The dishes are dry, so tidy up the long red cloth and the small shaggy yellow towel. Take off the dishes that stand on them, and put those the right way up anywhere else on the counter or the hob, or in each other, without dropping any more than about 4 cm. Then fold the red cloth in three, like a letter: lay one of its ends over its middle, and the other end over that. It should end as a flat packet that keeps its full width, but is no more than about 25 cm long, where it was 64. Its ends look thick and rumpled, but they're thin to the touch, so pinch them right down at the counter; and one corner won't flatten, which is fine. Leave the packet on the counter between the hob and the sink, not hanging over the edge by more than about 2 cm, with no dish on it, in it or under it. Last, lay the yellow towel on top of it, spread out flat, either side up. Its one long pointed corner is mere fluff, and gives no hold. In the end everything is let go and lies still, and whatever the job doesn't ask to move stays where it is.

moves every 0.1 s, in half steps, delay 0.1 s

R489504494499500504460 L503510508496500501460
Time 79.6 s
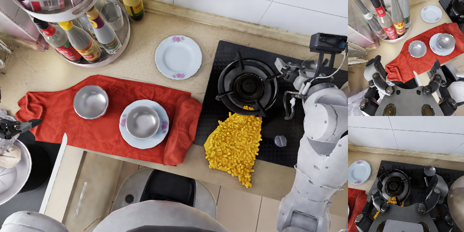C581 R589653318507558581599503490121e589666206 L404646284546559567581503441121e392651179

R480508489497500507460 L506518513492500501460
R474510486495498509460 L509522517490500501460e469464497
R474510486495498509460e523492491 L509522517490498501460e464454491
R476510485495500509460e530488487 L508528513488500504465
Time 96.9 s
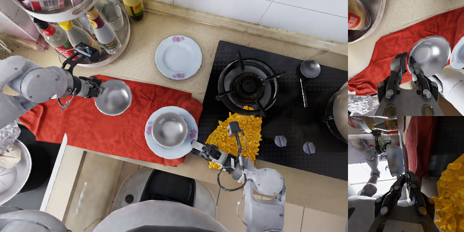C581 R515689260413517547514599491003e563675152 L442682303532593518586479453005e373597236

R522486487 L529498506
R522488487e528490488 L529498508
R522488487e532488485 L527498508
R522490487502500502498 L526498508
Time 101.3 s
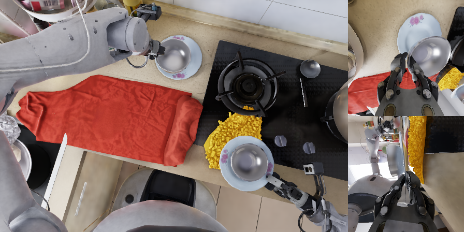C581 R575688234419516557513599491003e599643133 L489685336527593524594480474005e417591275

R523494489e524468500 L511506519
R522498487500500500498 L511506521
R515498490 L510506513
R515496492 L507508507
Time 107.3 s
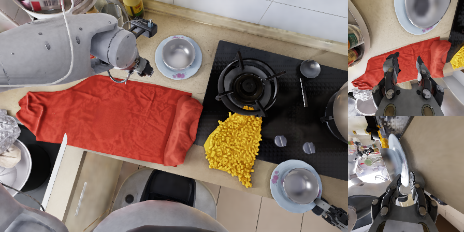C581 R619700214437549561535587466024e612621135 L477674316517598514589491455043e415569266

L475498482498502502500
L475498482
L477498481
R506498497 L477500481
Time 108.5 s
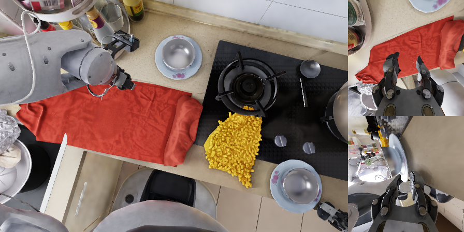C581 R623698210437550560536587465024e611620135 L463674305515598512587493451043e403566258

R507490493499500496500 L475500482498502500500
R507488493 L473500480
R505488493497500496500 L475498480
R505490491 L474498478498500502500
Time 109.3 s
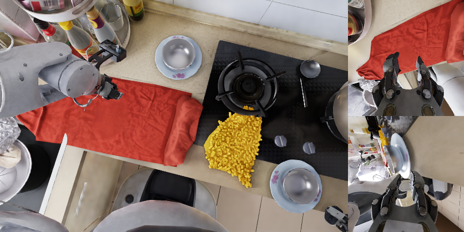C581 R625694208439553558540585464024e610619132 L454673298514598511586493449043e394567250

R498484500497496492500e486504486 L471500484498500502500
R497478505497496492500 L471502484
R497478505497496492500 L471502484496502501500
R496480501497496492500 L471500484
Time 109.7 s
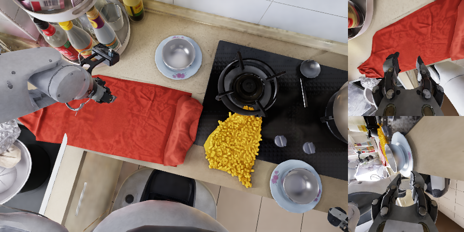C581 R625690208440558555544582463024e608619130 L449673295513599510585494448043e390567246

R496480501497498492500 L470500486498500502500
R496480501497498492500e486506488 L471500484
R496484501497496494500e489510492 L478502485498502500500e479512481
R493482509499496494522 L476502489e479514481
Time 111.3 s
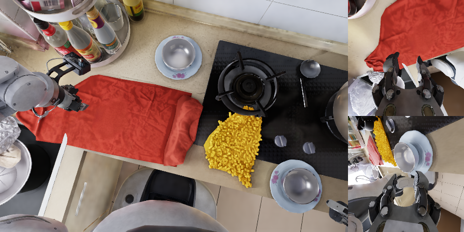C581 R616677216448574543563567460045e603619126 L427675290511599508582495443043e379572232

R481486519497496492500 L467502495
R480486517497496492500 L467502495498500502500
R480488517497496492500 L467502497
R480494517497496492500e505512507 L467502497498500500500
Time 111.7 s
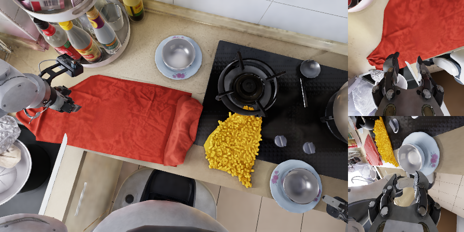C581 R612675219451577540567563460045e604620126 L421675289509599507582496442043e379570229

R478498517497494492500e505514509 L467502497
R475498520497494494500 L465500497498500502500
R474498518497496492500 L465500495
R476498518497496492500 L465502495498500500500
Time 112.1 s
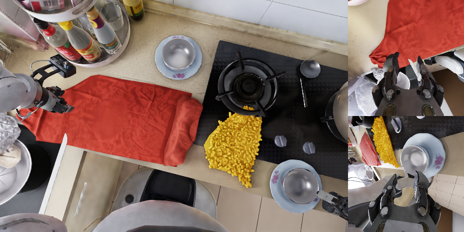C581 R608674223454581537571558460045e605621128 L415676289509599506581497441043e379569228

R476498518497494492500 L465502495
R476498518495494493500 L465500497498500502500
R478498515495496493500e512510514 L467500497
R478502517497496492500e510512515 L469502499
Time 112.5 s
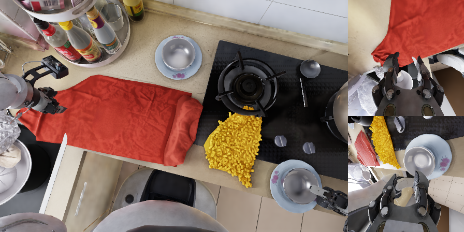C581 R603674226458584533575553460045e607620130 L409676288508600506580497440043e379567226

R475502520499496494500 L467504499498500500500
R474504518497494494500 L467504499
R474506516497494492500 L468502501498500502500
R474506518497496492500 L466502501
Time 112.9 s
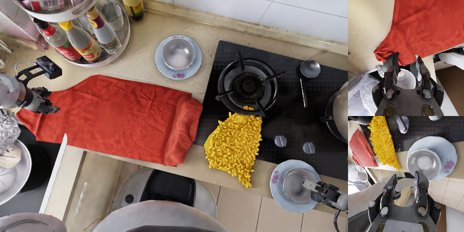C581 R599674230461587531578549461045e610621133 L404677289507600505579497439043e379567226

R472506516495496493500 L465502499
R474506516495494493500 L465504497498500500500
R474506516497494494500 L467504499
R474506516497494494500 L468504503
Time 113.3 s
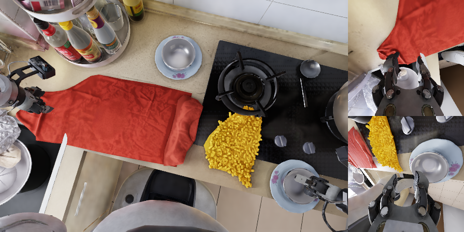C581 R594675233465589528581544462045e614620137 L398678289507600505578498437043e379567226

R474506514495494493500 L468506505498500500500
R474506516495494493500e521502533 L468506505
R474508516497494492500e519502534 L470506502498500502500
R474504518497496492500 L468508503
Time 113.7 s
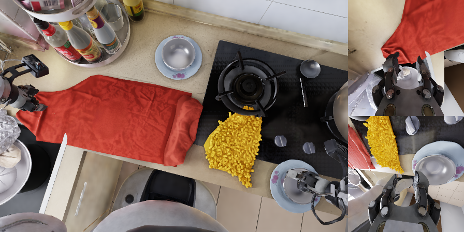C581 R590676236468592524584539463045e617619143 L392679291506600505577498436043e378569226

R474504518497496492500 L468508503
R474506518497494492500 L468508503498500500500
R476506514495494493500 L472506502
R477506511495494493500 L472506502
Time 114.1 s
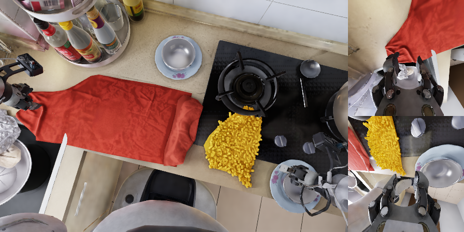C581 R585677240473594521587533464045e621617150 L387680292505600504576499435043e378570227

R479508511497494494500 L470508502498500500500
R479510511497494494500 L468508503
R481512511495496493500 L470508504498500500500
R481512509495494493500 L468506505498500502500
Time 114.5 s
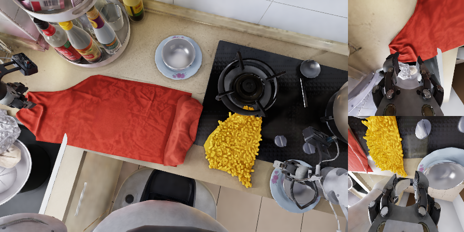C581 R582678243477596518589528465045e624614158 L381682294504600504576499435043e377573228

R481512509495494493500 L470506504
R481512509495496493500 L470506504498502500500
R483512509497496492500 L472506502
R485514506497494492500 L472510502
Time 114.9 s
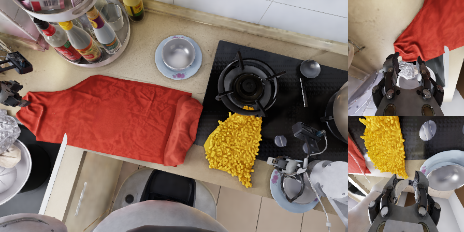C581 R578680245482597515592523467045e627611166 L376683295503600503574500433043e376576229

R484518502495494493500 L474512504498500500500
R486520502493494491500 L474512504
R488518504495494491500 L476510502498500500500
R488516504495496493500 L478510501498502502500
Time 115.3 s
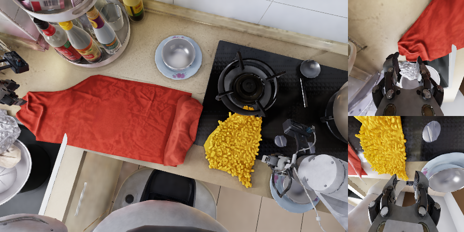C581 R576683246487598512594516469045e628609174 L371686297503600503574500433043e375579230

R488516502495496495500 L480508501
R490516501497496494500 L482508501
R492514501497496494500 L484506498
R492512501495496495500 L488508498496500501500
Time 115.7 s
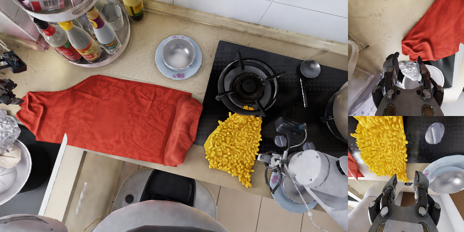C581 R574685247491599510595511471045e628607181 L368688298502600503573501432043e374582230

R494512501495498495500 L488508498e494520499
R494514501497498494500 L491510497
R494512501497498496500e496480529 L491508497500500500500
R496510501497498494500 L492504499
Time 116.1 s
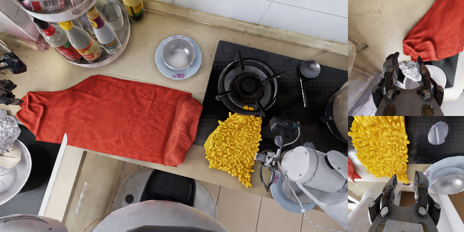C581 R573688247494600507596508472045e628606186 L366690298501600501572500431043e373586230

R499506504497496494500 L494504499
R499506504497496494500 L494506499498500500500
R497508505 L493506497
R496508501499498496500 L493506497
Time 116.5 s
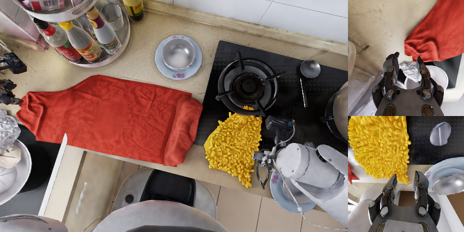C581 R572689248496600505596505474045e626601192 L365691299500600502572501431043e372588230

R496508501497498496500 L491506495498502500500
R498508502497496494500 L491506495
R498508502 L493506497
R498508500499498494500 L493506497
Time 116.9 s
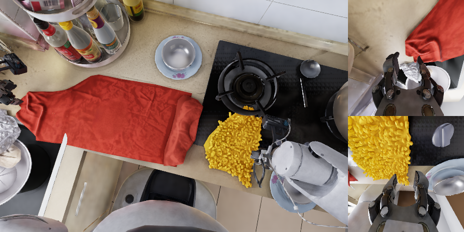C581 R571690248499600504597502475045e625598196 L364692299500600502571501430043e372590230

R498508502e488476528 L493506497
R500506502497498494500 L493504497
L495502497
L495500495
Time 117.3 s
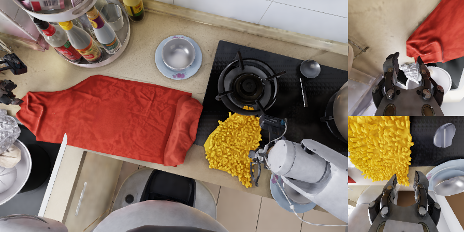C581 R570691249501600503597499476045e623594200 L363694299500600502571501430043e371591230

L497500494
L497500494
L497498494
L497498494
hold
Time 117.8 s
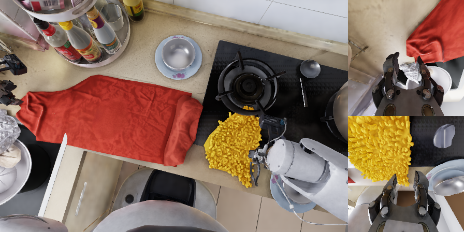C581 R570691249502600503597499476045e623594201 L363694299500600501571501430043e371591230

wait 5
L500504500
L502508500502502498500
L502510500
L500510498502500498500
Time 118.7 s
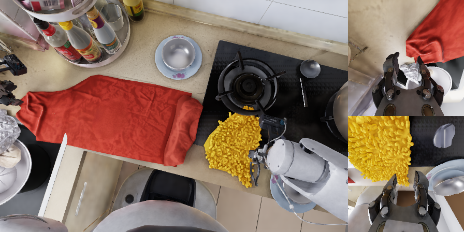C581 R570692249502600503597499476045e623594201 L363694298501600502571500430043e371591230

L502510500504500497500
L500510498504500497500
L500508498
L500508498502500498500
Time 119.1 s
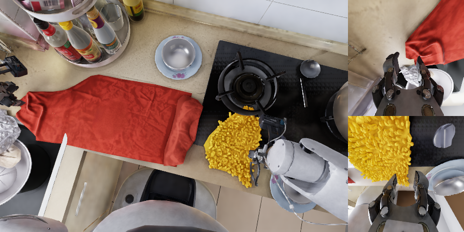C581 R570692249502600503597499476045e623594201 L363696298503600504571500430043e371591230

L502508500
L500510498502500498500
L502510500504502497500
L502510498504502497500
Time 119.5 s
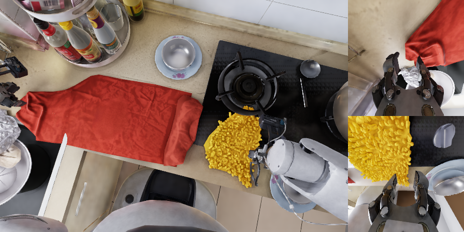C581 R570692249502600503597499476045e623594201 L364698299505600506571500429043e371592230

L502508498
L500508500502500498500
L502510500
L500510498504500497500
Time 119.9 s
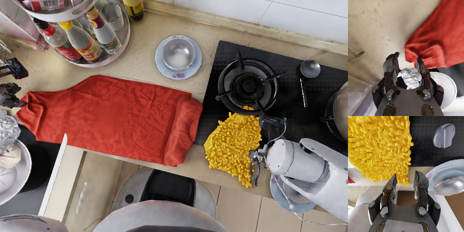C581 R570692249502600503597499476045e623594201 L364699298507599507570500429043e371592230

L502510500
L500510498502500498500
L502510500
L500510498501500496500
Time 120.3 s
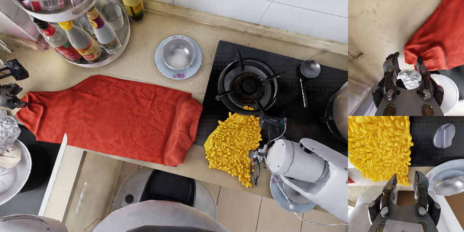C581 R570692249502600503597499476045e623594201 L364701299509599510570500429043e371592230

L502510498503500495500
L500510498e503498504
L500510498
L500508498
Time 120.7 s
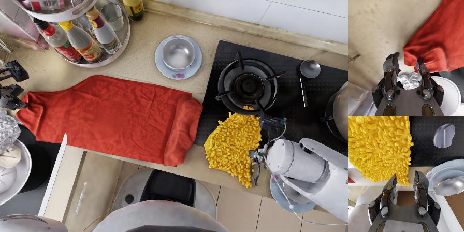C581 R570692249502600503597499476045e623594201 L365702298512599511571500429043e371593230

L500508498
L500510500
L500508500
L498508498
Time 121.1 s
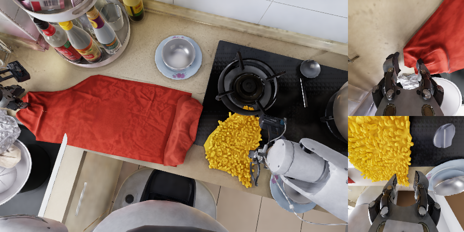C581 R570692249502600503597499476045e623594201 L365704299512599511570500429043e371594230

L498510498
L500510498
L500500500
L500500500
